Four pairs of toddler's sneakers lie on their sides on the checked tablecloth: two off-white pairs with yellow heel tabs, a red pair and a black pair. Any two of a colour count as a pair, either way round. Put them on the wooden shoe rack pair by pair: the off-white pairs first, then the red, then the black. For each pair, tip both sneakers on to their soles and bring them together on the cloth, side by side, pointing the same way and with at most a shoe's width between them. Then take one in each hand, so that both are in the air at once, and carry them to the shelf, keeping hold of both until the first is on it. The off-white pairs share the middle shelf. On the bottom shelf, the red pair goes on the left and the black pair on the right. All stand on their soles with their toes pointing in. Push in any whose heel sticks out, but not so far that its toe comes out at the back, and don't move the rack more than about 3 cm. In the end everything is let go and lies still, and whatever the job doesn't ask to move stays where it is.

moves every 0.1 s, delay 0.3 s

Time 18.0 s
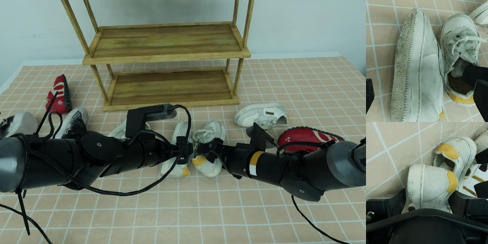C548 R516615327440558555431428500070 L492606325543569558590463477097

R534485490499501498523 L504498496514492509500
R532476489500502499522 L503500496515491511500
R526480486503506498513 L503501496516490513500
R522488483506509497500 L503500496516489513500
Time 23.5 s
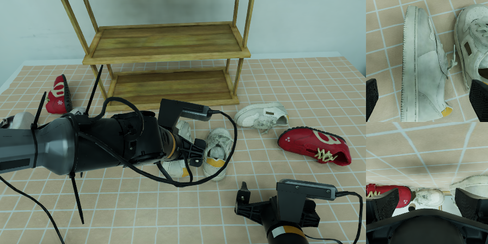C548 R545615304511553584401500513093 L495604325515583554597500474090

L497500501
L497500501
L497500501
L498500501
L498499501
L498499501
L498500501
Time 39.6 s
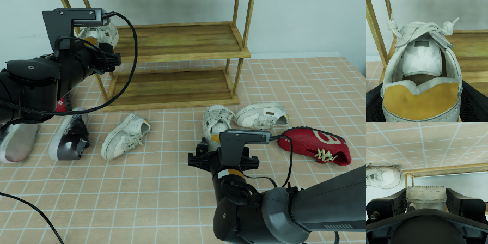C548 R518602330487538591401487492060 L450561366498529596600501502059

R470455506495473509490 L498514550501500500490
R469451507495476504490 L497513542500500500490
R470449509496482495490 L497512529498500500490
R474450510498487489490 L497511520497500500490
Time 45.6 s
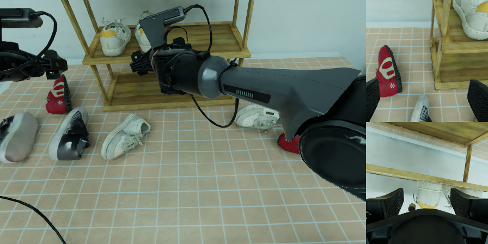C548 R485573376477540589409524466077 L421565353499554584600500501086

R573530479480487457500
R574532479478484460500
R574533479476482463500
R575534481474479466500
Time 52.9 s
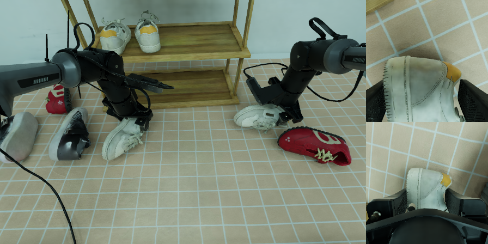C548 R567617364502598521528519406060 L463617355507598518592501461067

R434479472491534523490 L488476477503472476490
R424487469486540525490 L487489472504463470490
R421492467482543526490 L487496473505459468490
R422494468478543524490 L487498475506455469490
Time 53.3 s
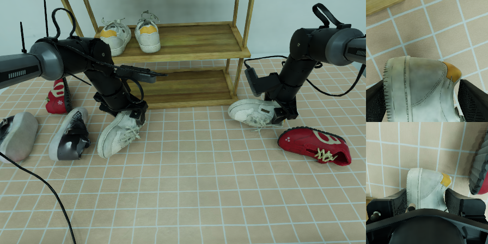C548 R556610358493599513502513401060 L461607351516596522596490475067

R423494469476543523490 L487498477507454470490
R424495472474543522490 L485499476507452472490
R425498474472542521490 L484500475507451474490
R426499476469541519490 L481502472506449476490
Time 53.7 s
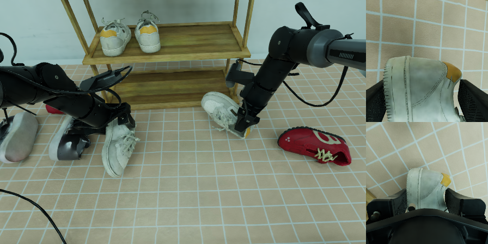C548 R531609348471596500454486412060 L456607341531586541589459518067

R427499479468541518490 L480504470505448478490
R435501484471536515490 L477507467503449481490
R444503488475531512490 L473510465501450484490
R463506494484521508490 L475510471499461489490
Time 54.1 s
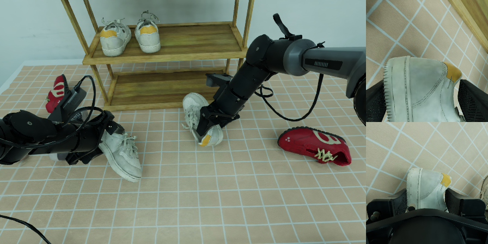C548 R508609340450586488427450453060 L452608331523574564555436554067

R479507498492513505490 L479509477499471492490
R491505501498506502490 L488505487499484496490
R495502501 L495503493500493498490
R496499501 L498502496
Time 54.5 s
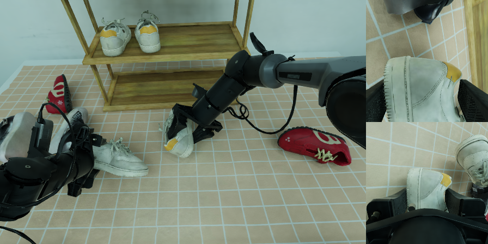C548 R495611335438577483424436488060 L445610322501570571516430569067

R496498500 L500502497
R497498500 L500502498
R497498500 L500502498
R497498500 L500502498
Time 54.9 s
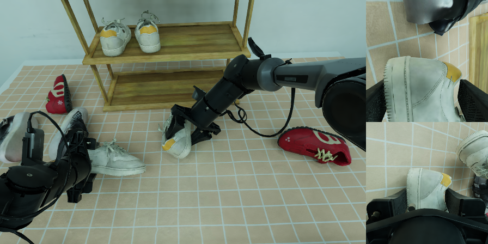C548 R494612336438577485423436490060 L444610321497570571509429570067

R496498500 L500502498
R496498500 L500502498
R497498500 L500502498
R497498500 L500502498
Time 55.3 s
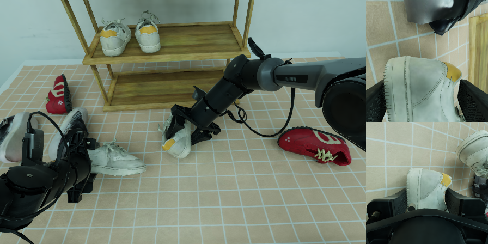C548 R494612336438577485423436490060 L444610321497570571509429570067

R498498500 L500501498
R498498499 L500501498
R499498500
R499498500
R499498500 L499501499
R499498500 L500501499
R499498500
R499498500
R498502500 L500505500
R499505500 L499509500
R499511500 L500515500
R499516500 L500520499
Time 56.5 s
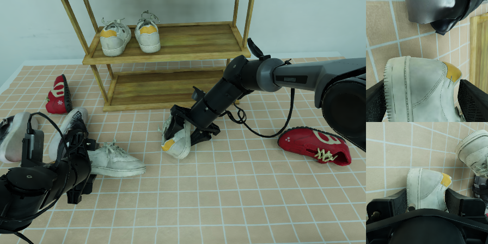C548 R494613336438577485424436490060 L444611320498570571510429570067

R501515500500500500506 L500518499
R502512500 L499513499
R509513500499500499514 L499512492498500501514
R515514500499500499511 L497513485497500501500
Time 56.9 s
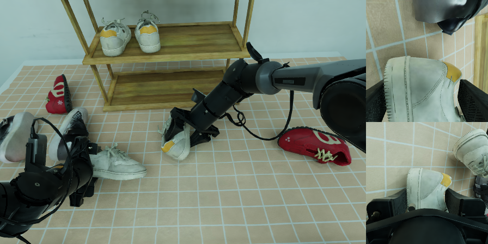C548 R493614336437576486425435489059 L444614320498569572509428569067

R524513501498500499512 L495514476496500501508
R531509503499500499506 L492512471497500501500
R535499503499500499505 L492506465497501501500
R536490501 L491502461498501500500
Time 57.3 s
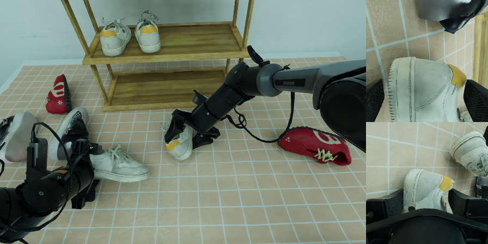C548 R496616336437576486425435488072 L445615319498568574510427567079

R533480497503502497523 L491494462501505500518
R531475493507504494522 L491483467506510499519
R524482487518510490510 L493481481509521508516
R520492486526516486500 L495486491510530517506
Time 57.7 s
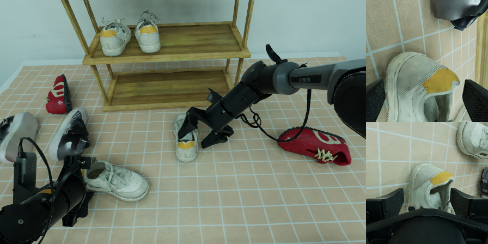C548 R506614339436576489424435490087 L444613308502567575510426566084

R520501486534520484500 L499493499508539530500
R519504485537521484500 L504498501507545539500
R521505486537520485500 L508501501504550544500
R522504487536520486500 L509501501503551545500
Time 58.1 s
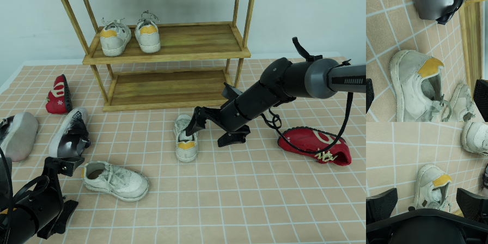C548 R512609333446582516416447487098 L440606305513558580534421551099

R524505489534520485494 L509499502501552543500
R526506489533519484494 L509499501499553542500
R528508491533517480495 L507502500496554539500
R528509492532515477500 L506504499494555537500
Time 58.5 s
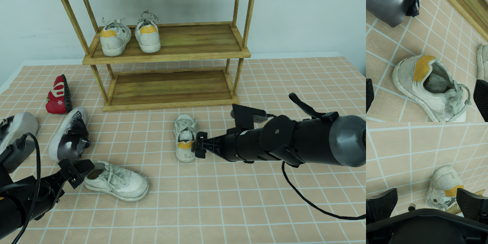C548 R518613327466575557406467487096 L441605306524564573585450516099

R522508495526511480500 L506503499493556534500
R518504496521507483500 L505503499492557531500
R510501499513504490500 L503503499491557529500
R506500500507502495500 L502503499490558527500
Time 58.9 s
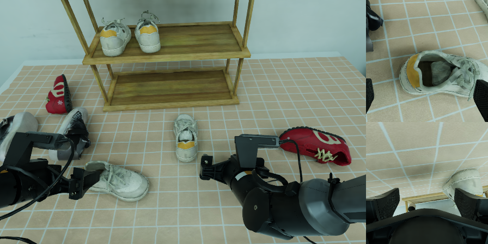C548 R525616323492555583400492495091 L443604308531578554592490462099

R503501500503500498500 L502502500490559526500
R502501500 L502502500490559525500
R502502500 L503502500490557523500
R501502500 L502502500489555522500
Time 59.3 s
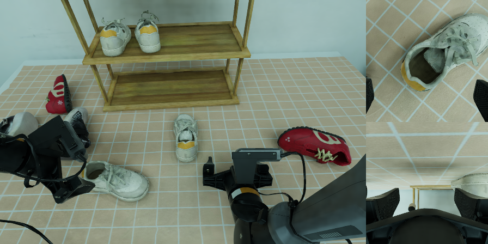C548 R527616323498546589400499499091 L443604310529592527551509415099

L501502499490544517500
L500502498491533513500
L499503496493518508500
L499503495494509504500
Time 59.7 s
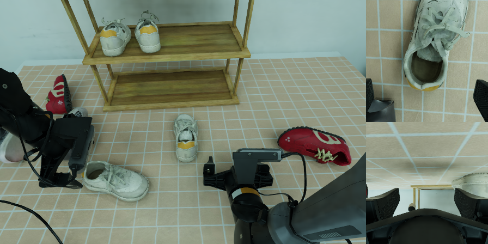C548 R528616323499546589400499499091 L445603313515599507491508401099

L499503494495503502500
L499503494495502501500
L499503495496501501500
L499503495496501501500
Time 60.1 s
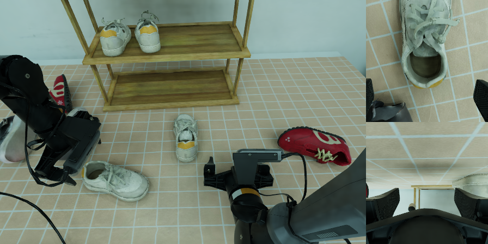C548 R528616323499546589400500499091 L445603313510599502477505403099

L499503495496501501500
L499503495496501501500
L500503495496501501500
L500503496496501501500
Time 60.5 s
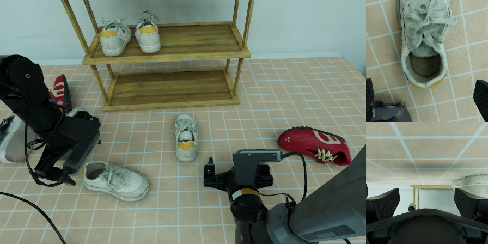C548 R528616323498545589400500498091 L444603313509600502477504403099

L500502497
L500501498
L500501498
L500501498
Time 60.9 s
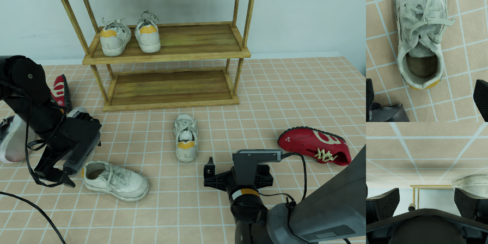C548 R528616323498545589400500498091 L444604313509600500476502403099

hold
hold
hold
hold
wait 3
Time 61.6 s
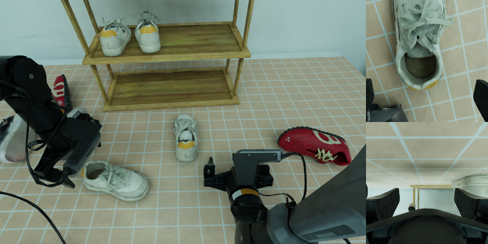C548 R528616323498545589400500498091 L444604312509600499476501403099

R491500499 L504503502500499500500
R481499499499499501500 L509507503500498500500
R458499498 L511520504500497500500
R439500498500499502500 L511531507501496500500
R435504497499500501500 L508538506502496500500
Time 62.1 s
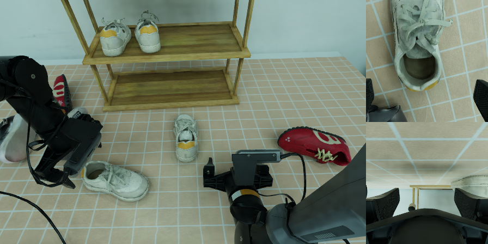C548 R526616323497545589400501497091 L445605312508600497475499403099

R440507496498502500500 L504541503502496500500
R460506498 L502533501502497499500
R477504499 L501525501
R491502500 L502514501501498499460
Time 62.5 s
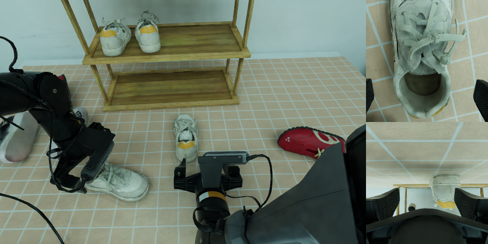C548 R506617322496544590400500496091 L448615313507600497477498403099

R496500500 L502507500501498499460
R497499500 L501503499500498499460
R497498501 L501502499500499499460
R497498501 L501499499500499499460
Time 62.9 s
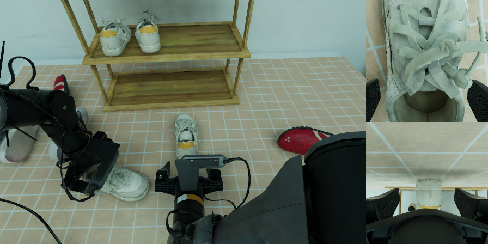C548 R502618321498545589400501497091 L448621313507600498478500402066

R496498501 L501496500501499499460
R496498501 L503487501500495499460
R496498501 L504477502500492499490
R497499501 L511473508500480499490
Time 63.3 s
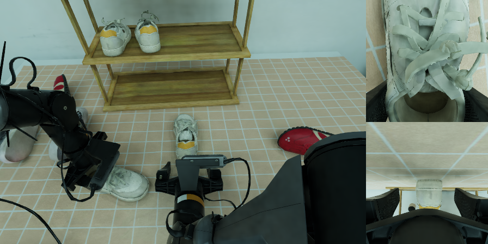C548 R502618321498545589400501497091 L448621313507600498478500402060

R497498500 L516473514501469500490
R497498500 L521481519501457500490
R497498501 L523488521500450501490
R497498501 L524494521500447501490
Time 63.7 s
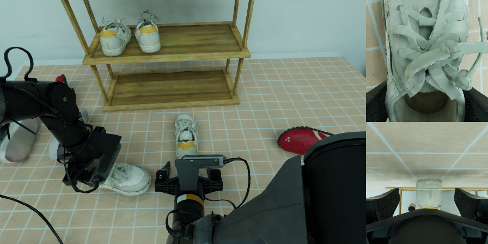C548 R502618321498545589400501497091 L450615315507600498494498400060

R497498501 L524496522500445501490
R497498501 L524496522501445500490
R497498501 L524496523502445500490
R497499500 L525497525502445500490
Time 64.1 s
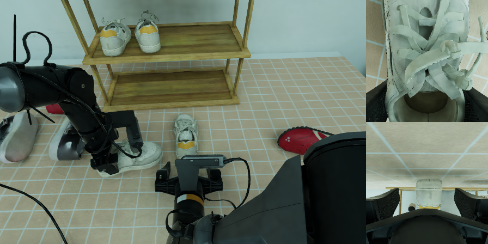C548 R502618321498545589400501497091 L458613322505600501547499412060

R498499500 L526497526503445499490
L525498527504446499490
L525498527504448498490
L520497522504459498490
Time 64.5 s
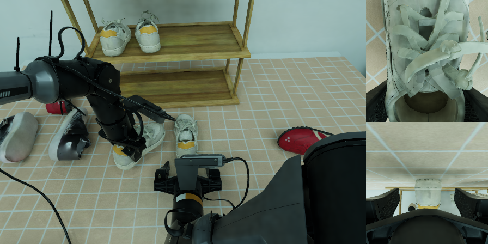C548 R501618321498545589400500498091 L466613329501600503589500454060

L515497517504469498490
L508496511503483498490
L504495507503492499490
L501494505503497499490
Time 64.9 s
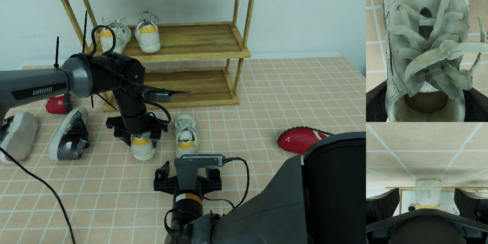C548 R501618321498545589400500498091 L473615336499600506600501501060

L501494504503498499490
L501494504503499499490
L501494504
L501494504
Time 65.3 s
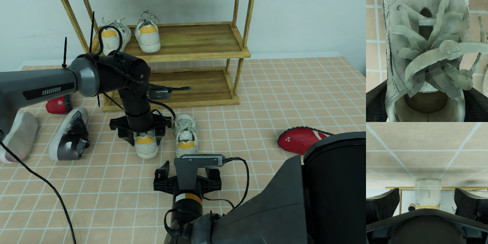C548 R501618321498545589400500498091 L474615337498600506600501507060

L501494504
L501494504
L501494503
L501495503
L501495503
L501495503
L501498503502498499490
L502502504502498499490
L502510504502498499490
L502518504
L502521504
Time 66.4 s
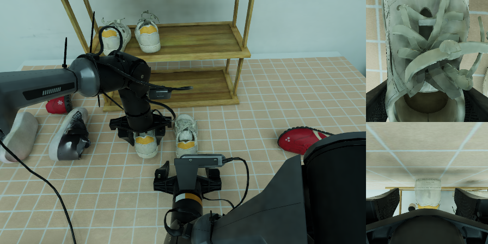C548 R501618321498545589400500498091 L473615337498600507600502508060

L501520503
L501512502501499499522
L501506502501499499522
L501498502502499499519
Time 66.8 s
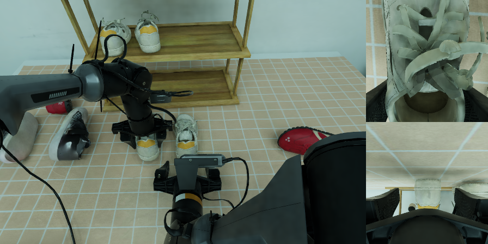C548 R501618321498546589400500498091 L474620337498600507600501509060

L500491501
L500475500
L500459499502500498500
L499456497506501492500
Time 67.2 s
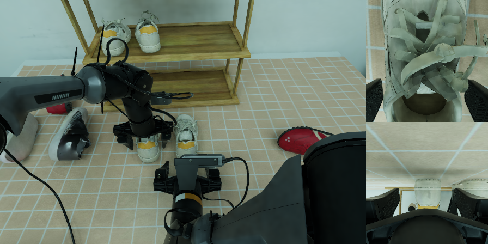C548 R501618321498546589400500498091 L474620338498600508600501509080

L497461495509502487500
L494479493516503480500
L492494494522502474500
L488503492529499475500
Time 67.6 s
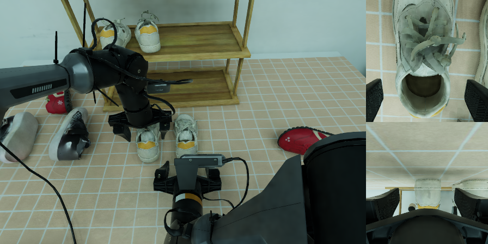C548 R501618321498546589400500498091 L474607337504599513600495508080

L486504491534496477500
L480504487537491485506
L475504485538488492506
L470507482535486501505
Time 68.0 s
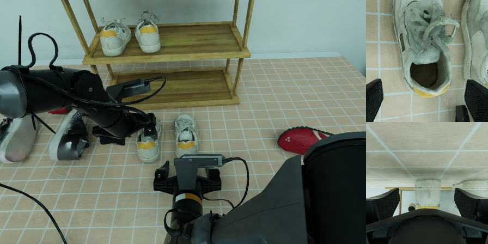C548 R501618321498546589400500498091 L470608332528588538595469502080

L464510481533484510500
L455514482530482521500
L453515484528482528500
L459512488522485528500
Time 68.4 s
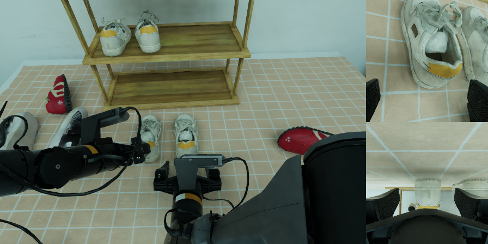C548 R501618321498546589400500498091 L465612324526567569594466498087

L465506491518488526500
L477500496511493516500
L484498499506496509500
L488498500503498505500
